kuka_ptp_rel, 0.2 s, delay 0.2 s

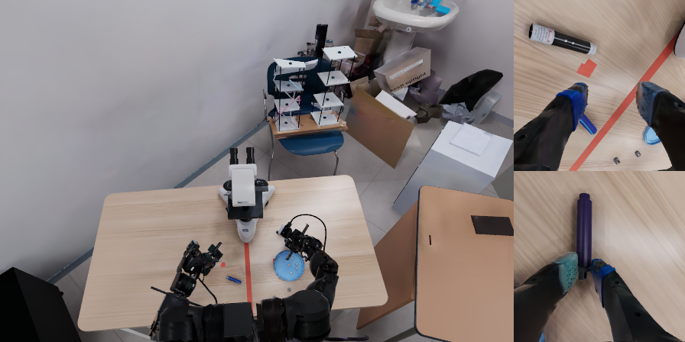R joints 40 26 -70 23 24 24 9, 378 -184 17, 51 35 -79, 75 -63 21, 13. L joints -10 -25 23 82 -77 43 42, 300 114 68, 33 -32 -89, 58 -67 46, 39. Camera -114 -37 1285, 56 -3 -83, -9 -100 -2

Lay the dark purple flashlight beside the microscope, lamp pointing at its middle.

R: PTP_REL {A1 0.10, A2 -0.27, A3 -0.06, A4 -0.37, A5 -0.05, A6 0.01, A7 0.08}
R: GRIP(9.2)
L: PTP_REL {A1 -4.88, A2 6.97, A3 -10.75, A4 -5.28, A5 17.22, A6 0.02, A7 11.51}
L: GRIP(40.2)
